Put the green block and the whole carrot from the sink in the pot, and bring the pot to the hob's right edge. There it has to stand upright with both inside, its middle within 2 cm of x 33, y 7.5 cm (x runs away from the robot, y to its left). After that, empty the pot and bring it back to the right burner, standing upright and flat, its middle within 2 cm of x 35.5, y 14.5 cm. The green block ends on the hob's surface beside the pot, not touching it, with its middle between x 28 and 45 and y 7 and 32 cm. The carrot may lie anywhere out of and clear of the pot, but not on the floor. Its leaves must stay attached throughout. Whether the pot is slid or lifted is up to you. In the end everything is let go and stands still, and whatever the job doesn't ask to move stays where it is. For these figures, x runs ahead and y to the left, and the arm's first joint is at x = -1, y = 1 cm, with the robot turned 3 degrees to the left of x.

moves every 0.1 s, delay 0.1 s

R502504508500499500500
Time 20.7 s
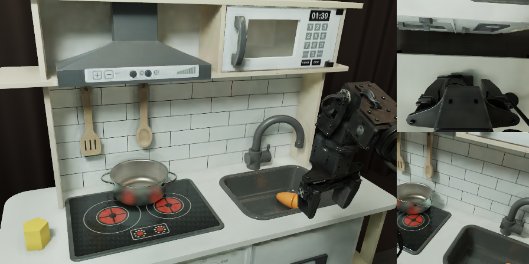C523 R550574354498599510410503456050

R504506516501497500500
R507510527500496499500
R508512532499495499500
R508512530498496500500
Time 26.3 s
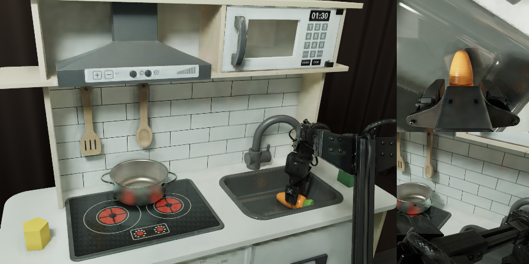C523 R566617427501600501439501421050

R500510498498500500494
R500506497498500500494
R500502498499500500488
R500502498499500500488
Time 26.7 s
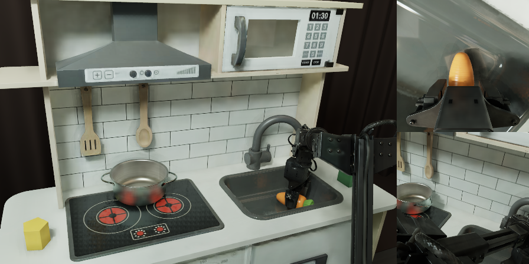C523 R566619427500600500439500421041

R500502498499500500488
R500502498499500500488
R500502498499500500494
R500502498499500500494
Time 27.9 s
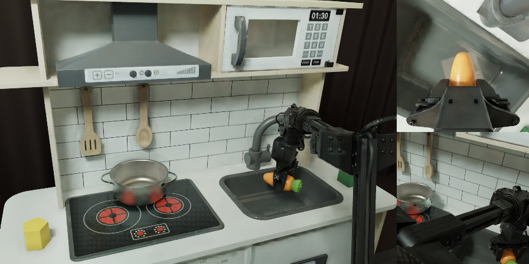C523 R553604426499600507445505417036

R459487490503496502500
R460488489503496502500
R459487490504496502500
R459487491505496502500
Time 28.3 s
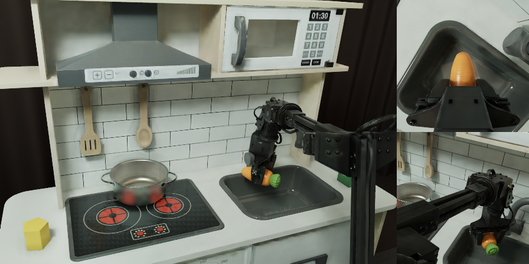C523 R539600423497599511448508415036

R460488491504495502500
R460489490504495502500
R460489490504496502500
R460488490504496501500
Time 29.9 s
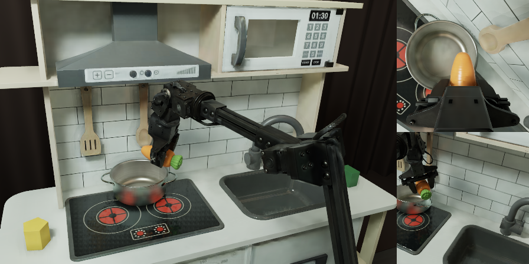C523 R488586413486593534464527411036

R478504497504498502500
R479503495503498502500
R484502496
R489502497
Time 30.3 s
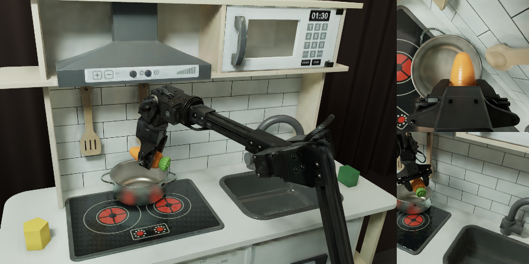C523 R481586413483591538465530411036

R493504499500500499500
R494506499499500498500
R494508499498500498500
R494509499498500497500
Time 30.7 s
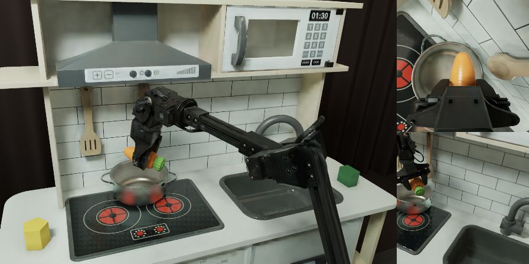C523 R479588414483591538466531411036

R495508498497500497500
R496507498497500498500
R497504497
R498502496
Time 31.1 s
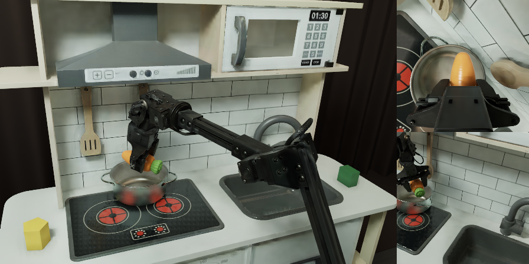C523 R478590415485592537466530411036

R498501496
R498500496
R499502496
R499501497
R498501496
R498501496
R499502497
R499501496
R498501496
R499501496
R499501496
R498501496
R499501496
R499502496
R498501496
R501505496497500497500
R503509495494501496500
R502517496490502492500
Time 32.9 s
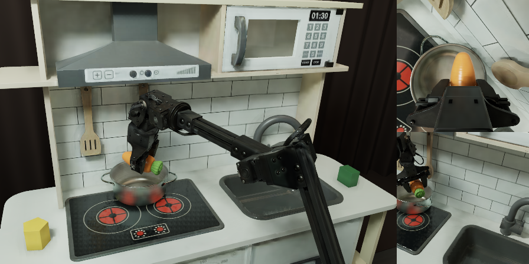C523 R478591414488593534467529410036

R501524497486502488500
R499526498486501488500
R500527499487500489500
R500521499491500493500
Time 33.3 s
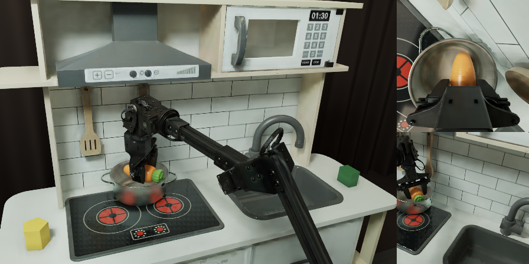C523 R479598414503598519469519407036

R499517499493500495500
R500510498495501497514
R500505498498500499507
R501501498
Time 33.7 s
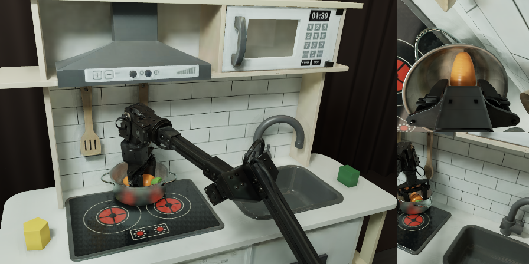C523 R478602414507599514469516406046

R500500498
R500501498
R501501498
R500500498
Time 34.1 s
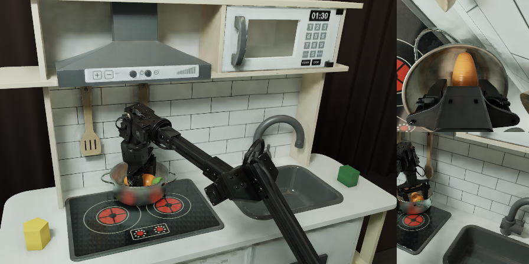C523 R478602414507599514469516406044

R497494496501500502500
R494488493504500504500
R494480492508499508500
R496473493512498512500
R505467491513496512506
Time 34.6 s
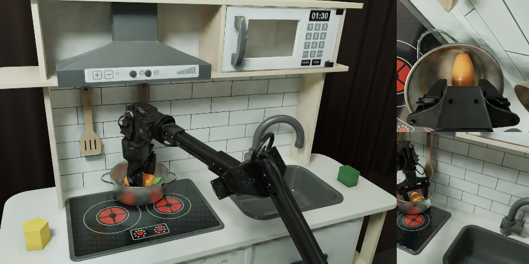C523 R477598414497597524470522407044

R513465490512495510506
R524470490505494502500
R533478491497494494500
R530488494494497493500
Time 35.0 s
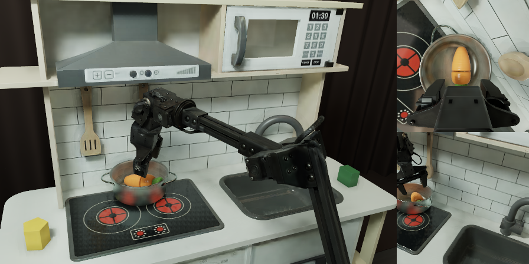C523 R484587410490595531478528407049

R532495496493498493500
R536499493490497491500
R532499494491498492500
R533499496491497494500
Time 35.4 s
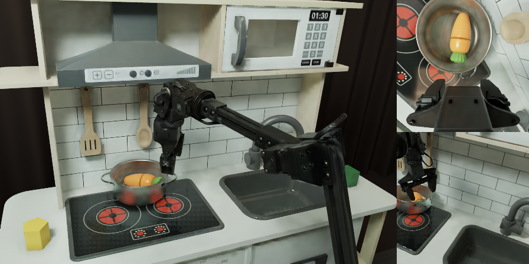C523 R496586409500598522485521403049

R536502495490496494500
R536501496491497495500
R536500498495497497500
R538501498497496499500
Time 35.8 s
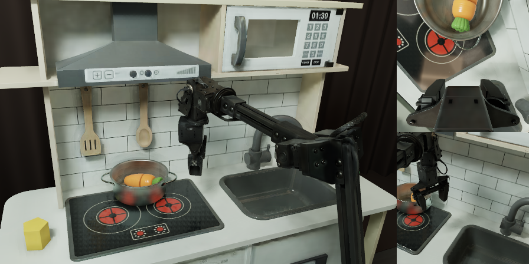C523 R510587408507599511494512401049

R540500499498496500500
R525498500
R525499502499498501500
R531502503498495501500
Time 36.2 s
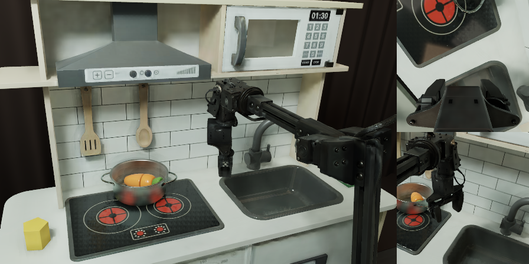C523 R521587409506599510502509400049

R538502504499496500500
R526500503
R524500504499499501500
R529502506498495501500
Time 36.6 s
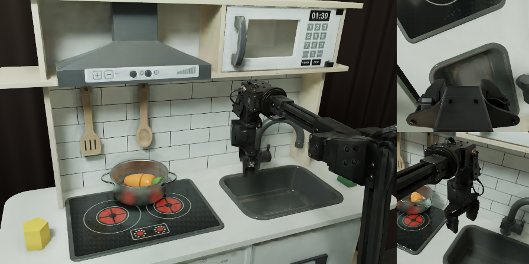C523 R532588411506599509509508401049

R536503508498496500500
R525503505
R523503507499499501500
R528503511499495501500
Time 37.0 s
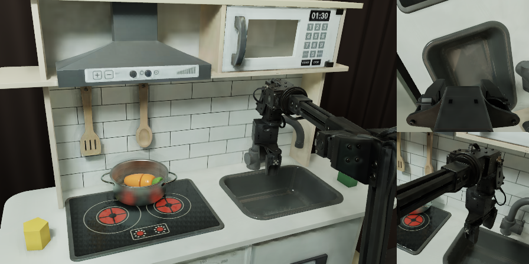C523 R543588413506600508515507401049

R535504513498496500500
R524505509
R522505509498499501500
R526504513498495501500
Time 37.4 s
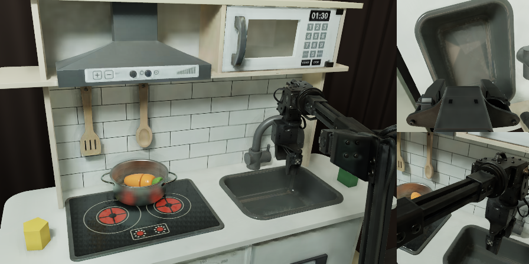C523 R554589418505600508522507403049

R534505517498496501500
R523506509497499501500
R522506509496498500500
R525504515497495501500
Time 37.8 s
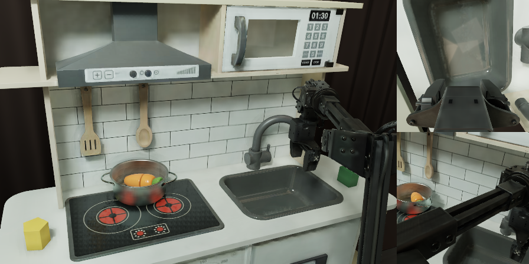C523 R564589423505600508528506404049

R530507519497496501500
R521508510496499501500
R518509509496498501500
R518507511497496501500
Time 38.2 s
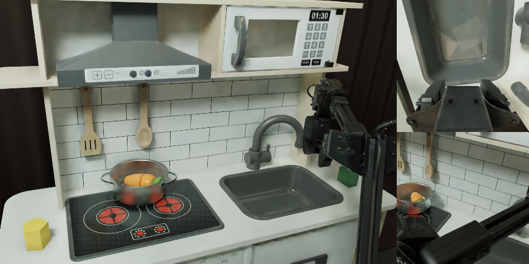C523 R573590430505600507534505406049

R519508512497497501500
R517509509497498501500
R513508506497498501500
R508506503498499502500
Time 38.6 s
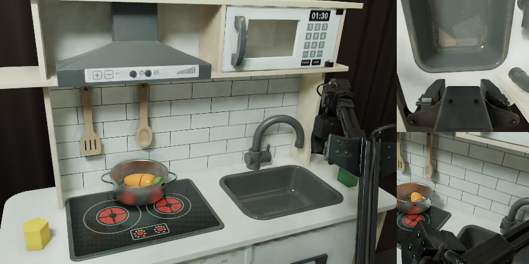C523 R581592434505600506538504408049

R505506503498499502500
R504506502
R505507502498499501500
R504507502498498501500
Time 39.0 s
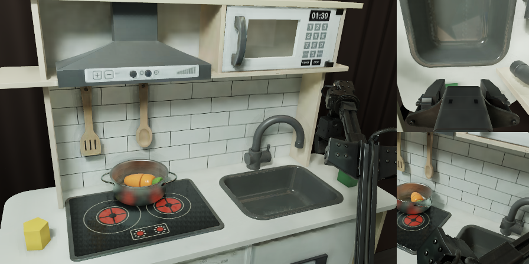C523 R583593436505600506539504408049

R504506502498498501500
R505506502
R503505501
R500503499
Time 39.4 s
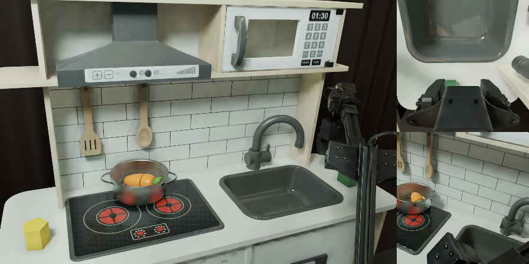C523 R585595437505600506540504409049

R499502498
R498502498
R498501498
R498501498
R498501499
R498502499
R498502498
R498501498
R498501498
R498501498
R498500499
R498500499
R498501498
R498501498
R505498496
R513496493499500500500
R521495490
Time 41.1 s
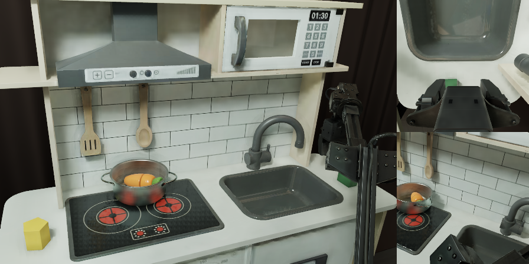C523 R587594436505600506541503409049

R526495489
R519506491496501502500
R511517493493500503500
R503521496494499503500
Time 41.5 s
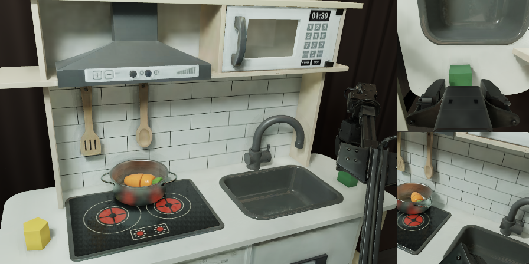C523 R595595433504600503541501409049

R499522498496500502500
R499516499
R498513499
R498507499500500501494
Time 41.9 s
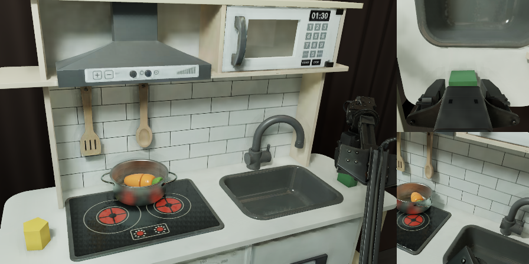C523 R596603433503600500541498409049

R498502499500500501494
R498498500500500501488
R499499500500500500488
R499500499499500501488
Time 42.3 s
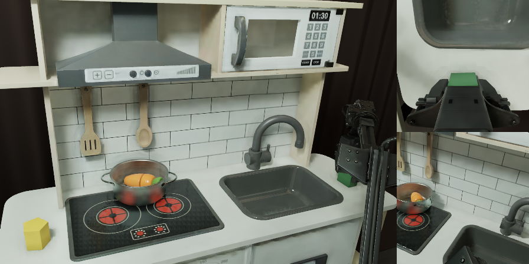C523 R595604433503600500541498409038

R498500499499500501488
R498501499500500501494
R498501498499500501494
R496491499499500501494
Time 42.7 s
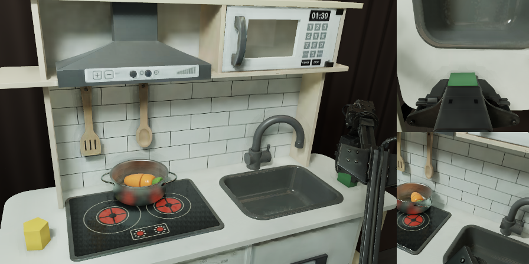C523 R595604433503600500541498409038

R494482499500499501504
R482480496501496502500
R469481494502494503500
R473483494502494503500
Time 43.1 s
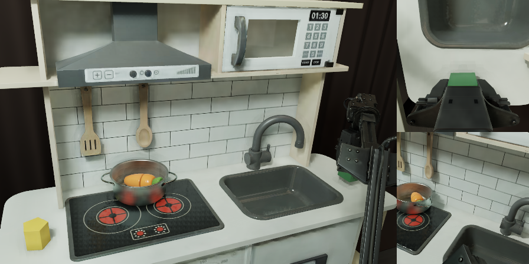C523 R593598431501600500542499409038

R468486496503493502500
R464491494503493502500
R460490493503493502500
R458487493503492502500
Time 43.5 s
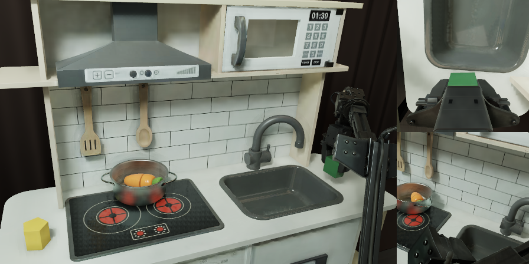C523 R581595430499600503551503414038

R458490492503492503500
R460492492503493503500
R459492492503493502500
R458492491503494502500
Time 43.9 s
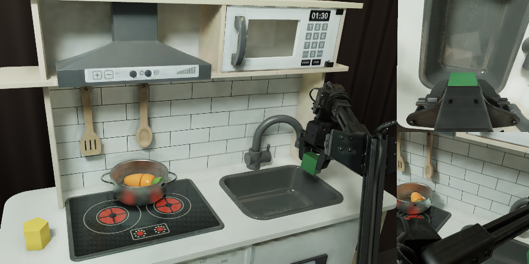C523 R567592427496600506559507420038

R458493491503494503500
R459493491503493503500
R459493490503493502500
R460493491503494502500
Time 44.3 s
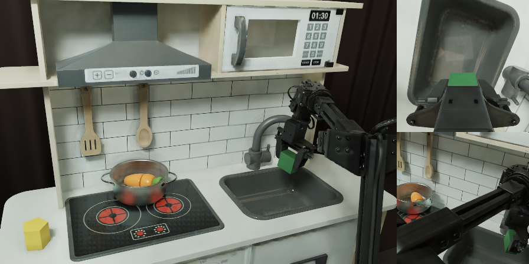C523 R553590424493599510566512425038

R458494490503493502500
R458494490503493503500
R459494489503493503500
R459494489503493502500
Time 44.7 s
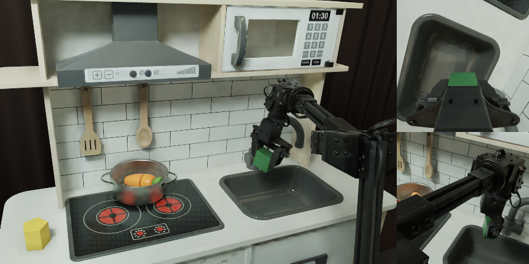C523 R538589422490599514572517432038

R459494489503493502500
R460494489503493502500
R459495488503493502500
R459495488503494502500
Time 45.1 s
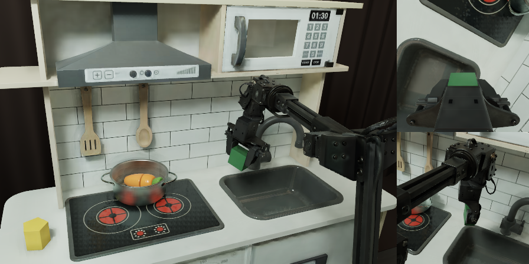C523 R524587419487598517577521440038

R461495488502493502500
R460495489502493502500
R460496489503494501500
R461497489503493501500
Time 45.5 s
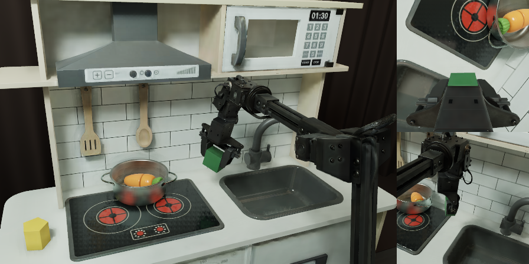C523 R510585415483597519581525447038

R460496489503493501500
R459497489503493501500
R461498489503493501500
R462499489503494501500
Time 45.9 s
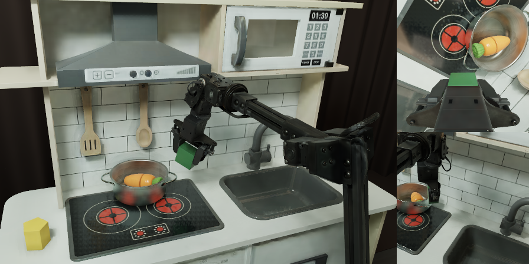C523 R496583412479595522585529456038

R460499489503494501500
R461501489503494500500
R464506489503494500500
R469508490502495501500
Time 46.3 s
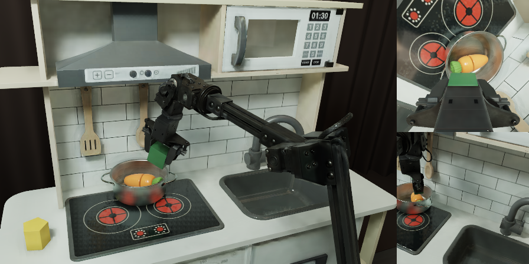C523 R483583409476594526588532465038

R475508492502496501500
R480506493502497500500
R483505493502497500500
R487507495
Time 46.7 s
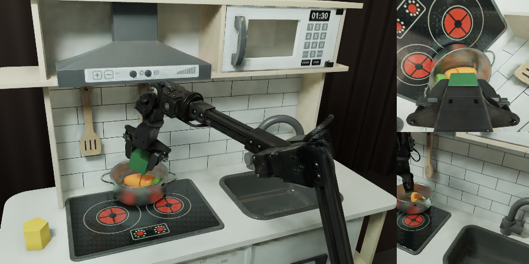C523 R475585407474593527590533471038

R491508496
R494508497500499500500
R495508497
R495508496
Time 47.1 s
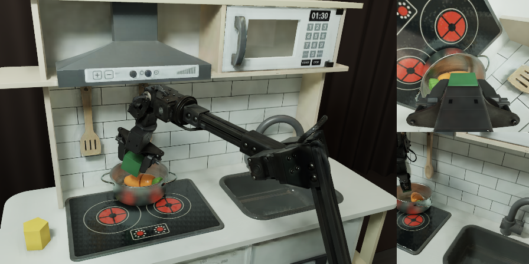C523 R473586408472592529589536472038

R495509496500498499500
R496507497
R497505496
R498503497
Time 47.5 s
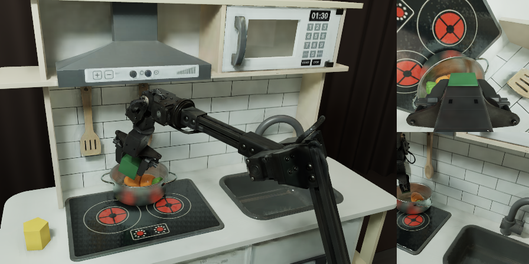C523 R472587407472591529589536473038

R498502497
R498501497
R498503497
R498501497
R498502497
R498503497
R498502497
R498502496
R499502497
R498502497
R498502497
R498503497
R502503499498500498500
R505504502496500497500
R504511500492500493500
R502519499490499489500
R501522499489499488500
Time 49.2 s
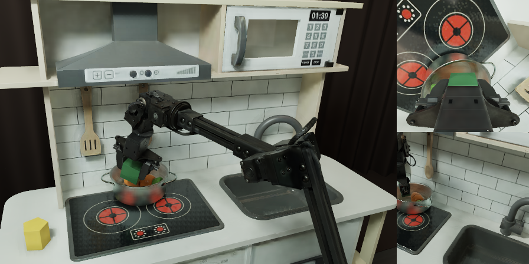C523 R473591407480596521592525472038

R502524499488500487500
R501521499489500488500
R500519499490500489500
R501517499492500492500
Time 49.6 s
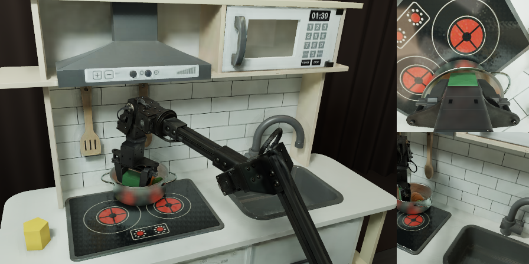C523 R473598406495600507595507470038

R501514499493500493500
R501508498495500496514
R500504499498500498507
R500502498
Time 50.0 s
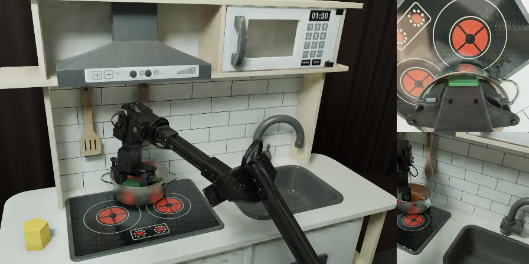C523 R473601406500600502595501470046

R501502498
R501502498
R501501498
R501503497
R501497498501500502500
R500492498504500505500
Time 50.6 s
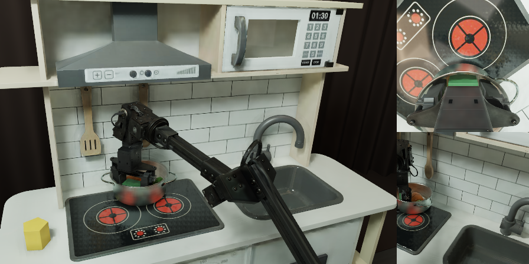C523 R473602407499600503595501470045

R500485499508500509500
R500476499511500512500
R501472498512502513500
R502472498512503514500
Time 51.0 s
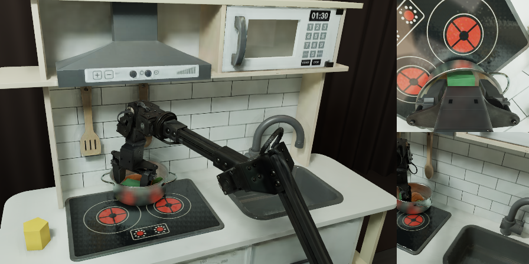C523 R472596407485597517594519471045

R503474497508509512494
R504475496504514511494
R510484494497515504488
R516492491491515498488
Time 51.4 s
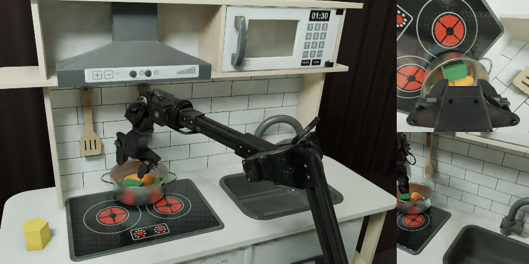C523 R473587407475593526585534459036

R519502490489516496490
R517506492491514496500
R513505493493510496500
R510505494494508497500
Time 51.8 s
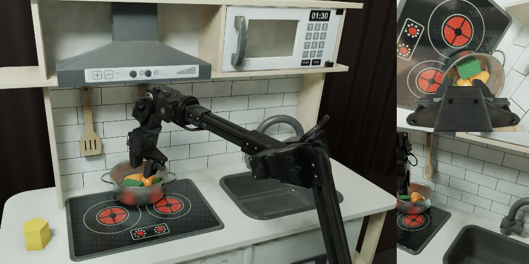C523 R479589404484597519577524441026

R510505494495509497500
R509505494495508497500
R509503494496507497500
R508503495496506498500
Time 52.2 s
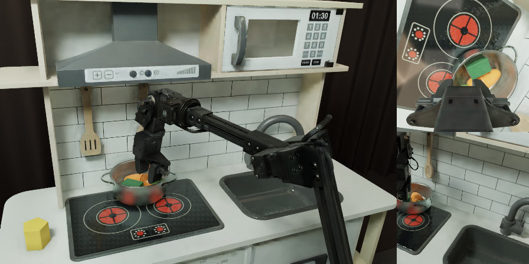C523 R482591403488598515572519433026

R508504495495507497500
R509504495494508496500
R506503496495505497500
R504502497497503498500
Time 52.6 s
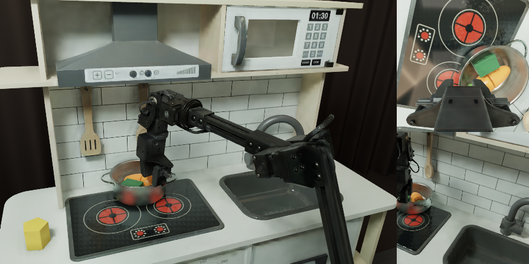C523 R484591401492599511568514428026

R503501498
R502501497
R502501498
R501501498
R501501498
R502501497
R502501497
R501500498
R501500498
R502501498
R502501498
R502501498
R501501497
R502500498
R501505499497501497500
R499509499495500495500
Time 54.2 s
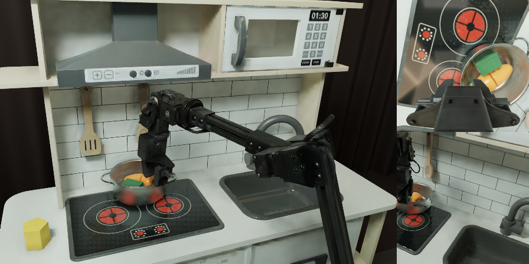C523 R485592401493599510567512427026

R501512498493501493500
R501515498492502492500
R501515498494501495500
R501516499497501497500
